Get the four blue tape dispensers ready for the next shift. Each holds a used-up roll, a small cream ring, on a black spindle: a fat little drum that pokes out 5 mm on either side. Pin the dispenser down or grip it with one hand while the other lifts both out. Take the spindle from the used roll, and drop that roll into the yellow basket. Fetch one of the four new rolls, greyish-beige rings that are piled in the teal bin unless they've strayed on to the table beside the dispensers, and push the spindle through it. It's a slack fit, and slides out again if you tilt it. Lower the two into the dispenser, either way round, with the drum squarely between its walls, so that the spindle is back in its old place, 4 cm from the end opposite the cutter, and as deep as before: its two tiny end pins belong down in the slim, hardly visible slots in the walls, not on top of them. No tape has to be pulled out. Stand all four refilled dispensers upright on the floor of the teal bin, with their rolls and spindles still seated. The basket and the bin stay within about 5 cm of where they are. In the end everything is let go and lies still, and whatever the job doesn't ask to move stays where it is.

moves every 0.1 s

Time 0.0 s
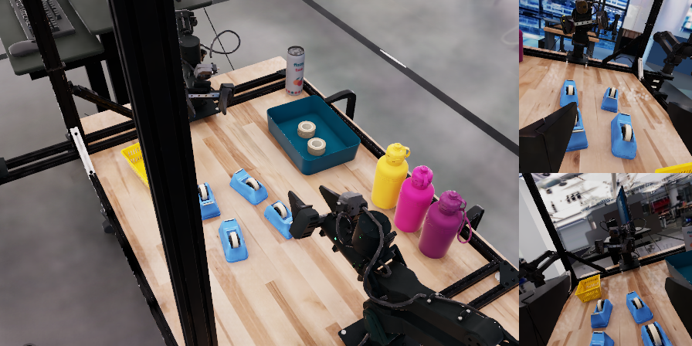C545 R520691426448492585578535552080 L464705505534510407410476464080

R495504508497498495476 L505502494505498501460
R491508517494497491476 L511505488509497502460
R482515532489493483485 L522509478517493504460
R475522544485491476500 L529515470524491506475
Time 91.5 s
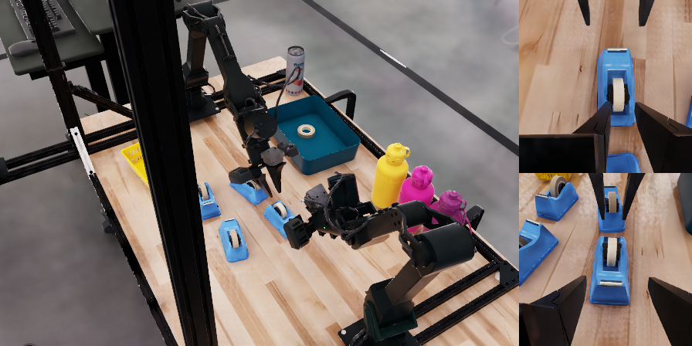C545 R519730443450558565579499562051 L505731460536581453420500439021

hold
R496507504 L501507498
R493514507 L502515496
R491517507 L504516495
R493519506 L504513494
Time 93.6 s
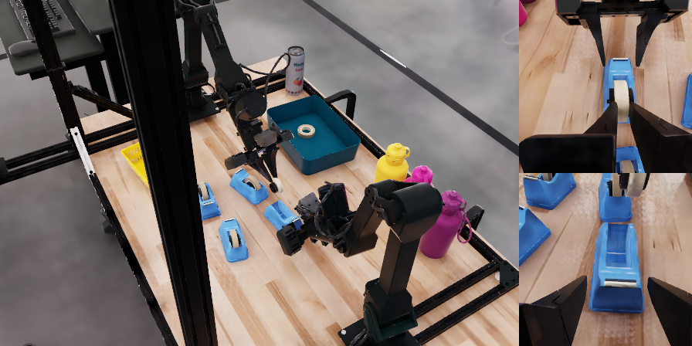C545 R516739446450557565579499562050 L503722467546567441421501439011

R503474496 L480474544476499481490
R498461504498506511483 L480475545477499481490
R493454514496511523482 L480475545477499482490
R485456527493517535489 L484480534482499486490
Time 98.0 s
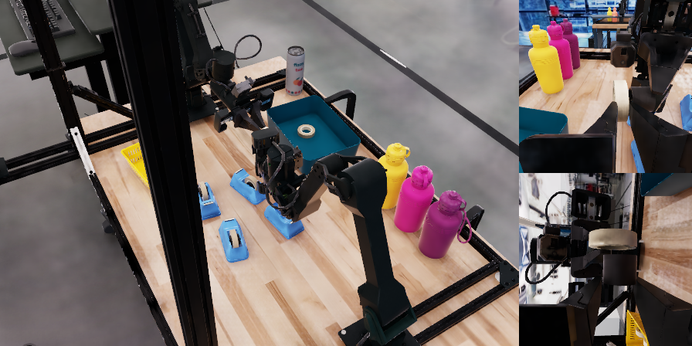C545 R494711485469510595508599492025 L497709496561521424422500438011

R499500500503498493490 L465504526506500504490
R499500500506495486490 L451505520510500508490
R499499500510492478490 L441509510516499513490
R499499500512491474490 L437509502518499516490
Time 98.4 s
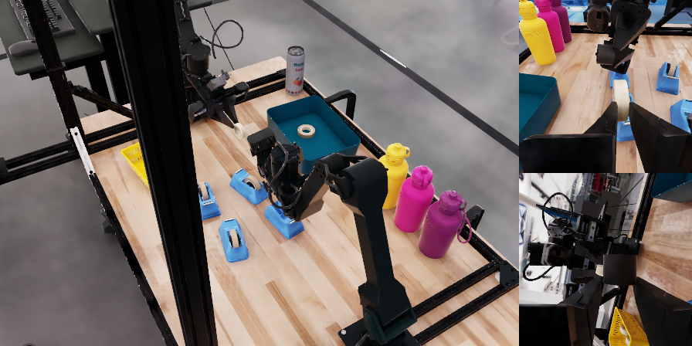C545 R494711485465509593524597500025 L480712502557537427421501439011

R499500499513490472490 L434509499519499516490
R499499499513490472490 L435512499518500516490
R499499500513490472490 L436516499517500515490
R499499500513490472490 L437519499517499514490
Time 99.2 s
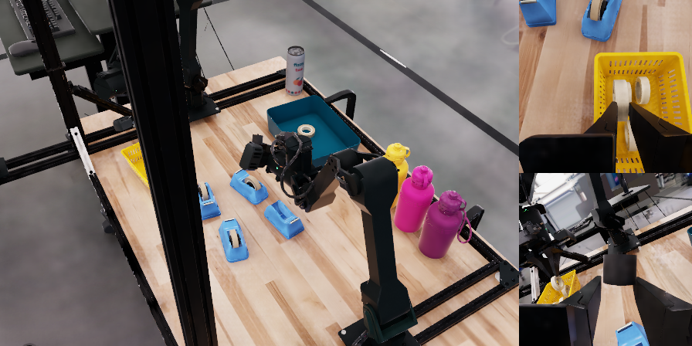C545 R493712485444514582578541546025 L426726501532585458421500438011

R500499500513490472490 L459519499510500508490
R500500499513490472490 L472512499507500506490
R500499500511492477490 L488505499503500502520
R500499500508494482490 L496502500501500501519
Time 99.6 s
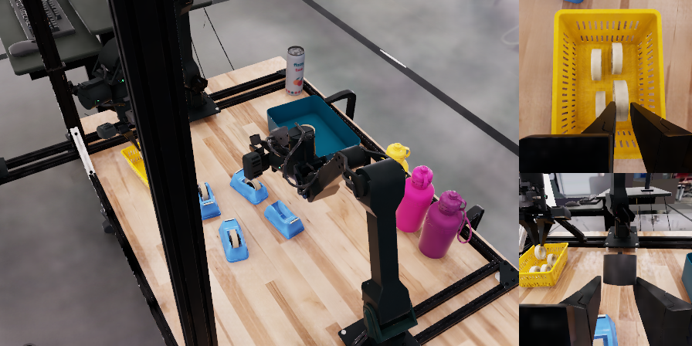C545 R493712485440523577579505561025 L416731501526590466421499438020

R500499500504497491490 L500500500500500500516
R500498501502499497490
R500498501
hold
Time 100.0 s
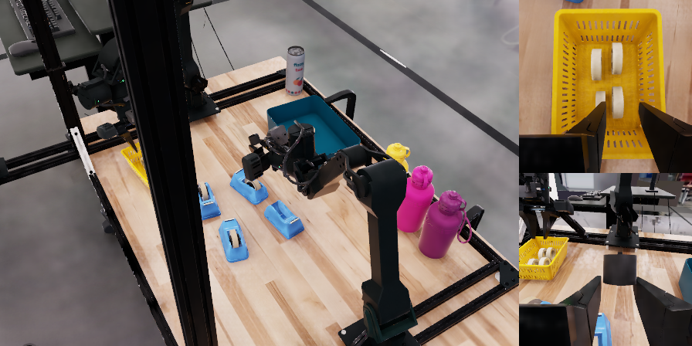C545 R493712485439524576578499563025 L416731501526590466421499438029

hold
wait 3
L512498502501500500537
L524496504502500501537
L545492507504500502525
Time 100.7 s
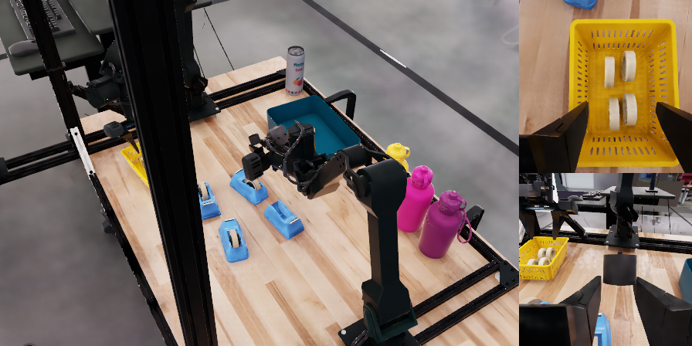C545 R493711485439524576578499563025 L423729502526591467422500438062

L559489509505500504506
L568487511506500504500
L568487511506501504500
L568488513506501503500
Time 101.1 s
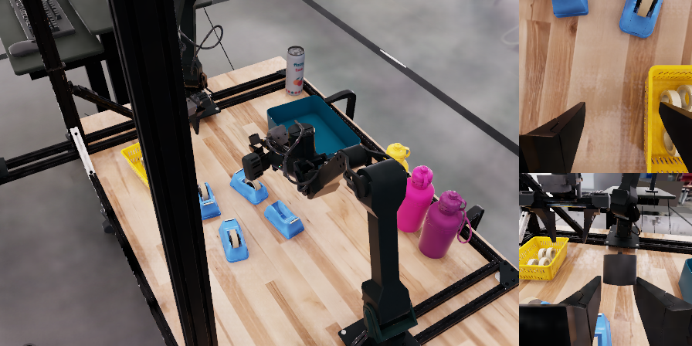C545 R493711485439524576578499563025 L450724506520595475422501438065

L568489513506501503500
L568490516506501504500
L568492518505500504500
L567495523506500504500
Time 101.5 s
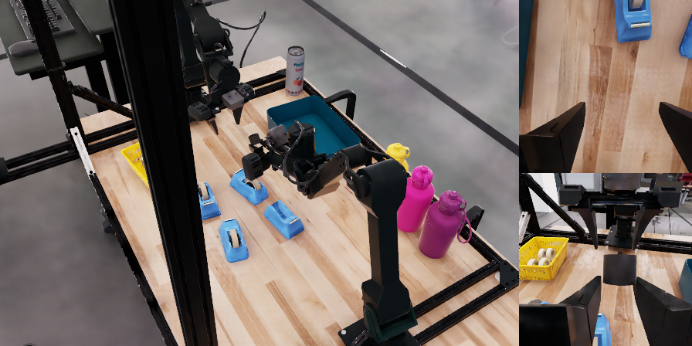C545 R493711485439524576578499563025 L477721512515597483422501438065

L566498525506501504500
L564501529506501504500
L563503531506500504500
L562505534506500504500
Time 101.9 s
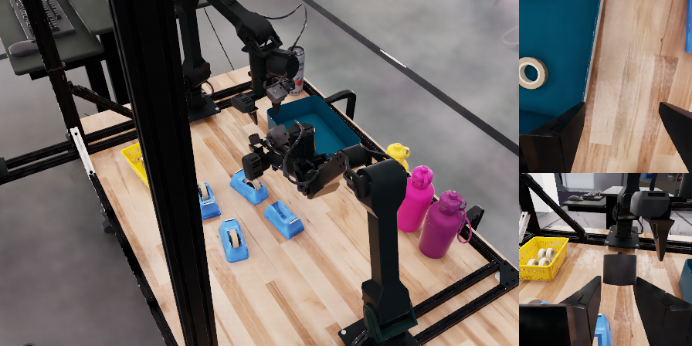C545 R493711485439524576578499563025 L503721524509599492422502438065

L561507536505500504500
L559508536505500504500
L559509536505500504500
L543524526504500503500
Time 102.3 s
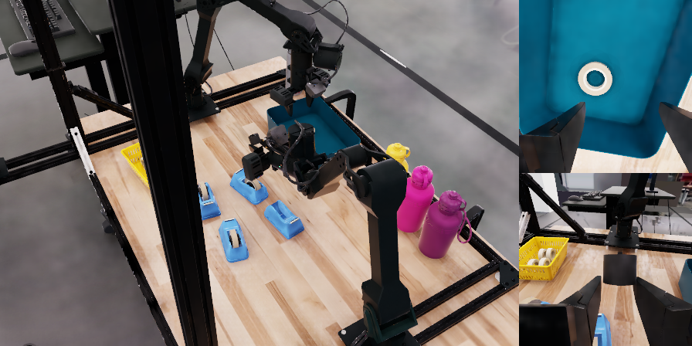C545 R493711485439524576578499563025 L526725537503600498422501438065

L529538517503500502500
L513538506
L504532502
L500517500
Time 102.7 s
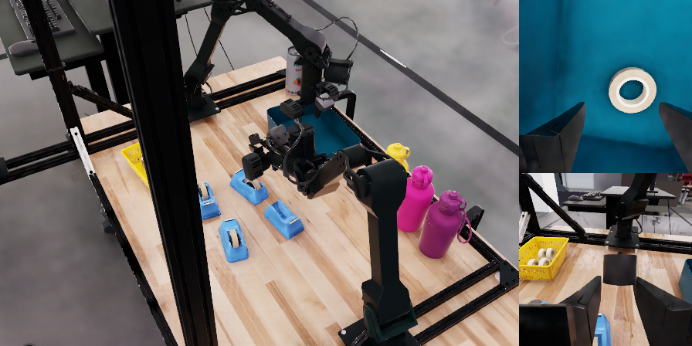C545 R493711485439524576578499563025 L531739540502600500421502438065

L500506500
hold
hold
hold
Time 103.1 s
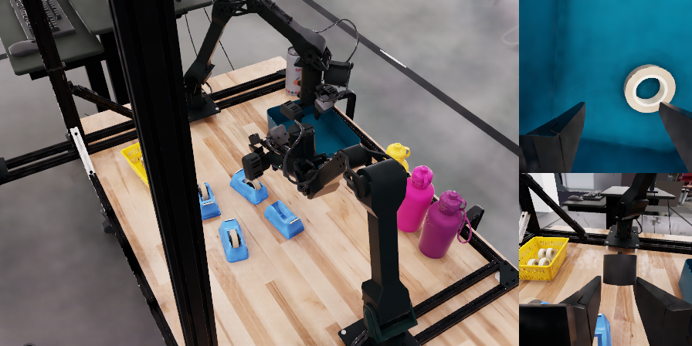C545 R493711485439524576578499563025 L531739540501600500421501438065

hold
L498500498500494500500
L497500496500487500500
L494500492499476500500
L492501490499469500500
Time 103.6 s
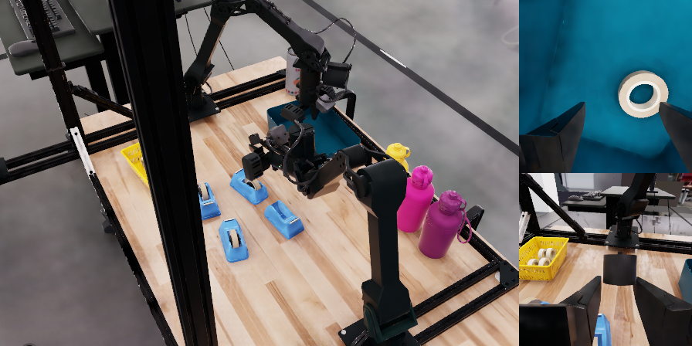C545 R493711485439524576578499563025 L530739538502600500433502426065

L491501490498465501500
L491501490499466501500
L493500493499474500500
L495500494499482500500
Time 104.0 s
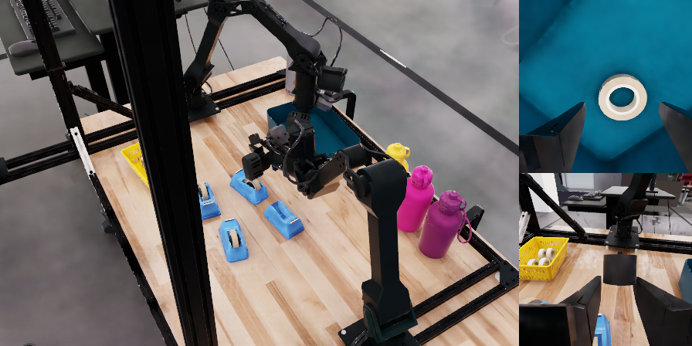C545 R493711485439524576578499563025 L527739534502600501475501403065

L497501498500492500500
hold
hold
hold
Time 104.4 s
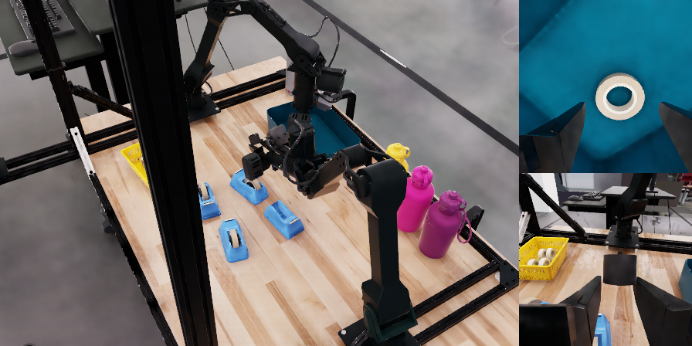C545 R493711485439524576578499563025 L527740534502600501479501402065

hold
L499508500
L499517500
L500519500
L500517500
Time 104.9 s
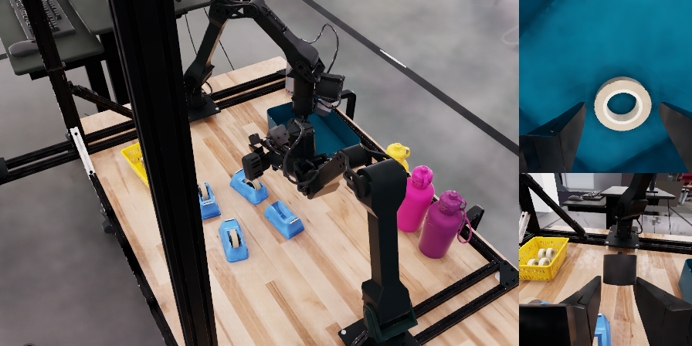C545 R493711485439524576578499563025 L526745534502600501479501402065

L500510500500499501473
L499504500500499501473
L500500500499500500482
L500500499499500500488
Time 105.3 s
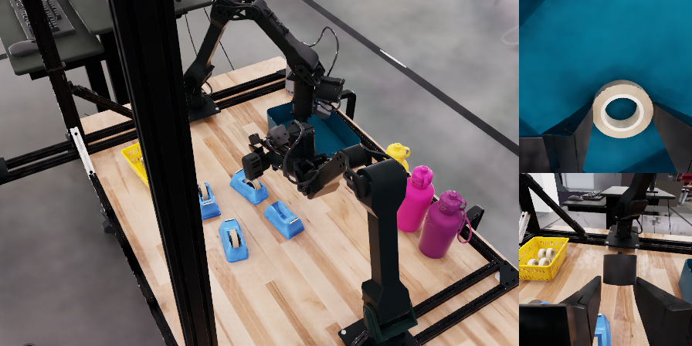C545 R493711485439524576578499563025 L526747534502600501480501402050

L500500499500500500488
L500500499500500500488
L500488500
L499477500
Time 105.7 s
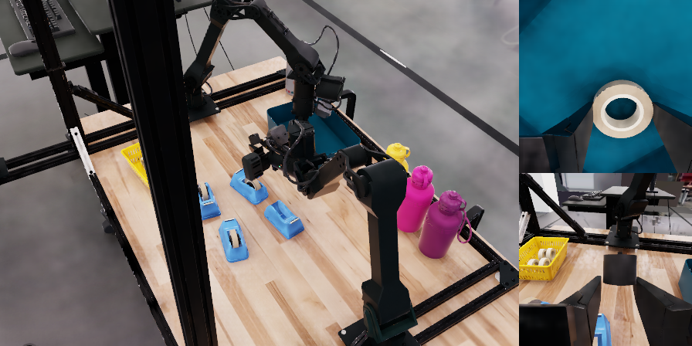C545 R493711485439524576578499563025 L526744534502600501479501402050

L499456500
L497442499500501499490
L487442484496508493490
L474450471493515489490
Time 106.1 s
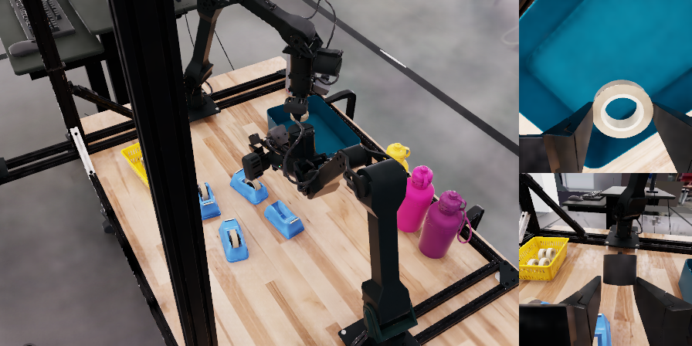C545 R493711485439524576578499563025 L523723530507600497473499404050

L466462459490521484490
L462467454489523482490
L461470452489524481490
L461469452488523481490
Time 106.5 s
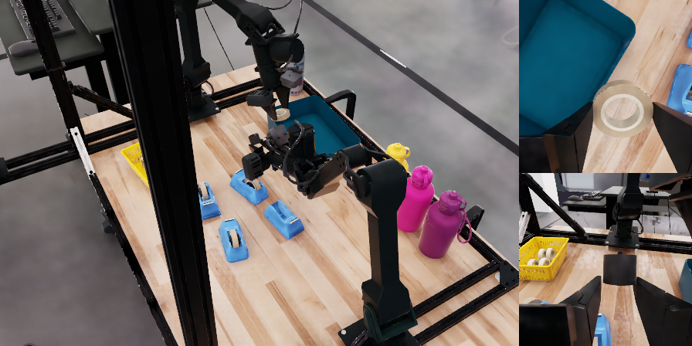C545 R493711485439524576578499563025 L508710512527593476443495418050

L463473454489522483490
L465476456490520484490
L472487462493514488490
L478497466495509492490
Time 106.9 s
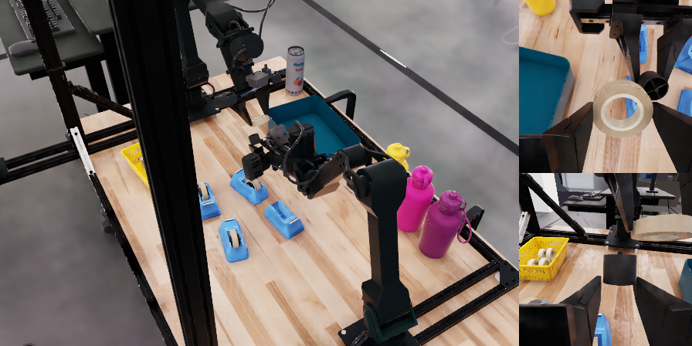C545 R493711485439524576578499563025 L494703495536583457424499435050

L484503473497505496490
L487504477498504497490
L494502488
L499501496
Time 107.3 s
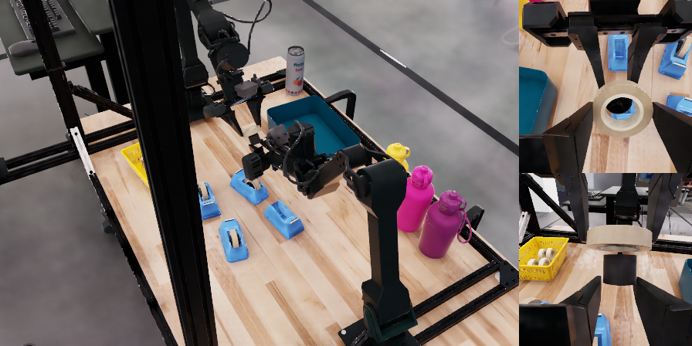C545 R493711485439524576578499563025 L490704488536581453421500439050

hold
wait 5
L501499499
L501501498
L502503498
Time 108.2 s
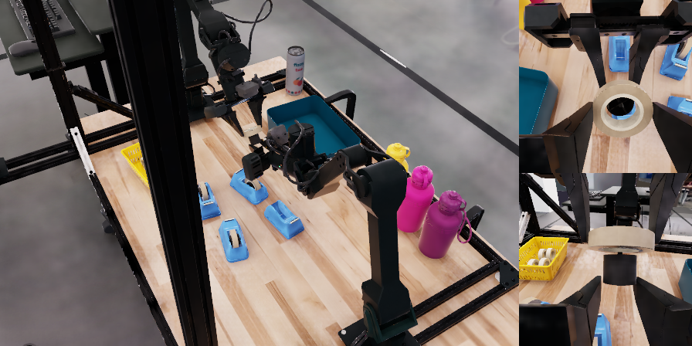C545 R493711485439524576578499563025 L491704488537581454421500438050

L502504498
L501504498
L501504498
L501504498
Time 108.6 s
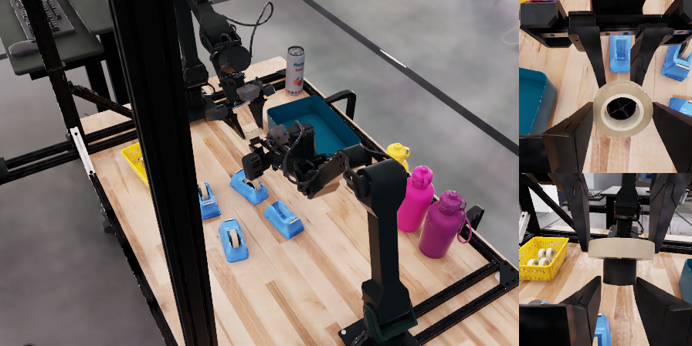C545 R493711485439524576578499563025 L491705487537581454421500438050

L502505498
L502504498
L501503498
L501504498
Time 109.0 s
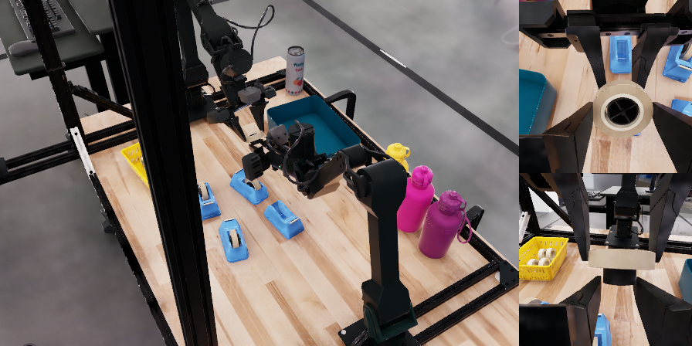C545 R493711485439524576578499563025 L492707486537581454421500438050

L502505498
L501503498
hold
hold
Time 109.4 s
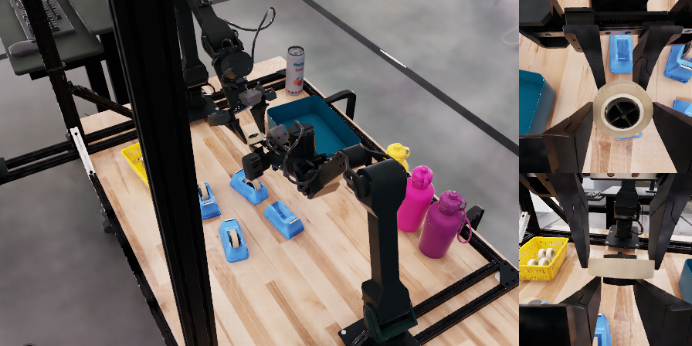C545 R493711485439524576578499563025 L492708486537581454421501438050

hold
hold
L500501500500500500516
L500500500500500500516
L500500500500500500512
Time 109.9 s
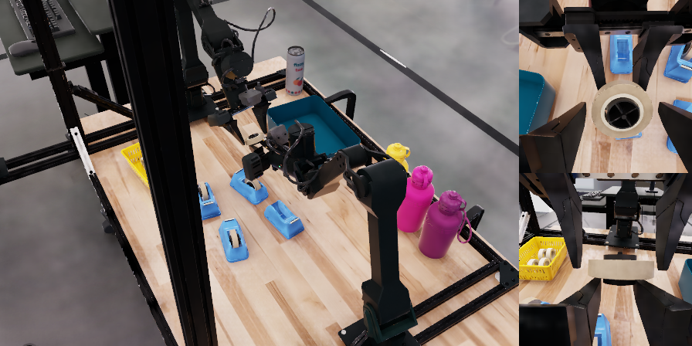C545 R493711485439524576578499563025 L492708486537581454421501438064

hold
hold
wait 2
L498497503
L496494505
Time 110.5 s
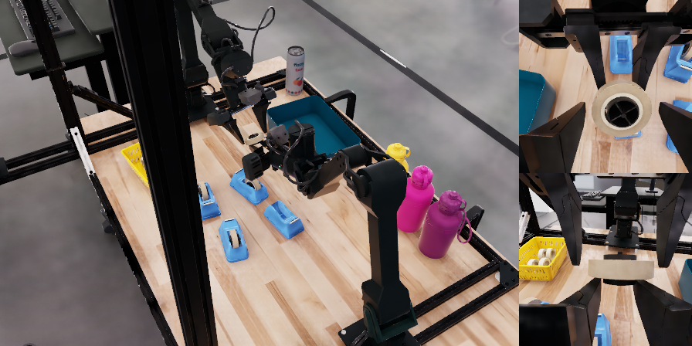C545 R493711485439524576578499563025 L492707486537581454421501438065

L494492509497500498460
L492491512495500496460
R500500500497502507490 L493495513489500491471
R500499500493505515490 L495500513484500487490
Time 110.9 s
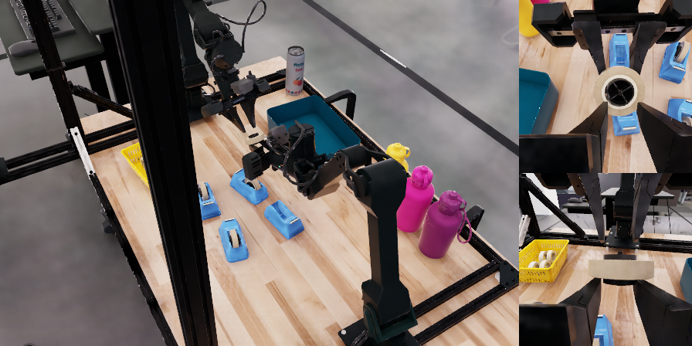C545 R493711485439523576578501562025 L489704490541575447421500439026

R501500500489509525490 L498505511482499485500
R500500500486511530490 L499505508482499485500
R501500500485512533490 L501507505482499485500
R501499500485512534490 L503507503482499485500
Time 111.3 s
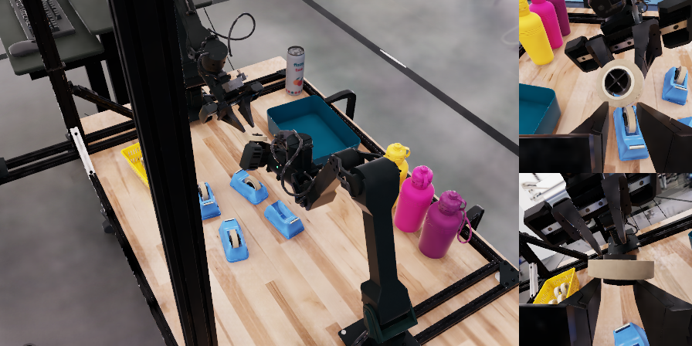C545 R493711485445513583577548543025 L489707494556545430422500438024

R501500500485512534490 L504507502484500486500
R501500500485512534490 L504506502486500488500
R501501500485512533490 L503505501490500492500
R501501500485512533490 L501503500493500495500
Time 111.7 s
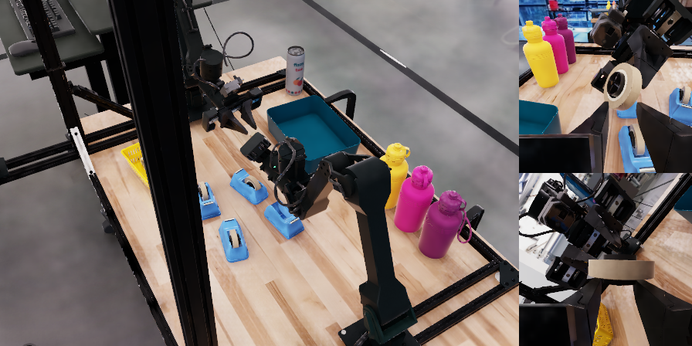C545 R493711485455508589555581521025 L491709494561524425422500437024

R502501500485512533490 L500502500497500497500
R502500501485512533490
R501500501488509527490
R501500501491507521490
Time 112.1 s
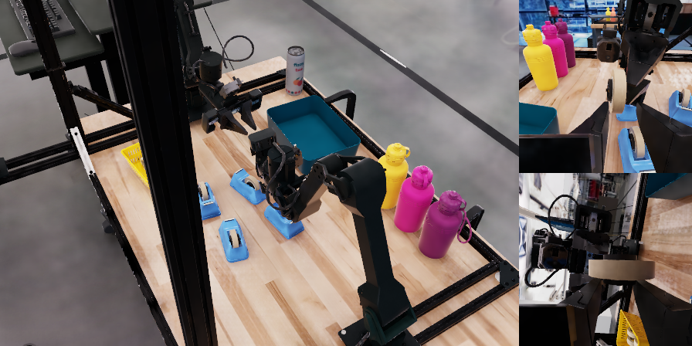C545 R494711485469509594514599495025 L490709494561521424422500438024

R501500500496504510490
R501499500498501503490
hold
hold
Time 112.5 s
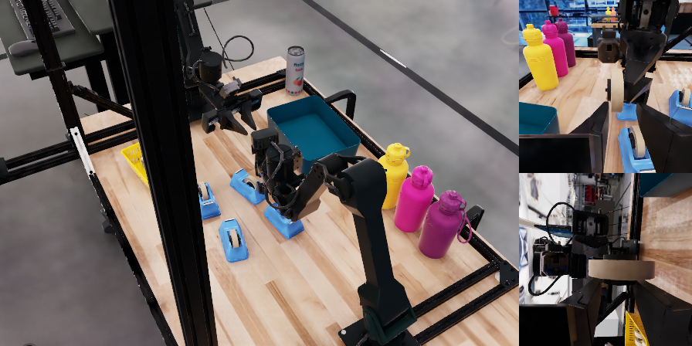C545 R494711485470510595508599492025 L490710494561521424422500437024

hold
hold
L505501495499502501500
L509502491499505502500
L510501489499504501500
